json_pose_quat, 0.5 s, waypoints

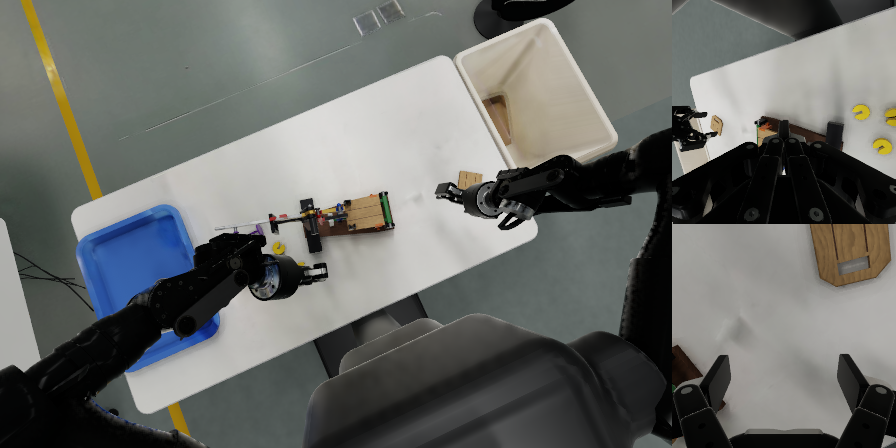R 285 -283 84, 19 9 -98, -68 -71 -19, 80. L 224 88 237, -19 -48 -86, 10 86 -50, 0. Camera 235 51 926, 11 -4 -99, -33 -94 0
{"right": {"position": [0.285, -0.283, 0.084], "rotation": [0.076, -0.921, 0.375, -0.072], "gripper": 0.080}, "left": {"position": [0.224, 0.088, 0.237], "rotation": [0.078, -0.074, -0.961, 0.255], "gripper": 0.000}}

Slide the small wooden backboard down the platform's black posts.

{"right": {"position": [0.279, -0.329, 0.068], "rotation": [-0.017, -0.946, 0.280, -0.163], "gripper": 0.082}, "left": {"rotation": [0.077, -0.074, -0.961, 0.254]}}
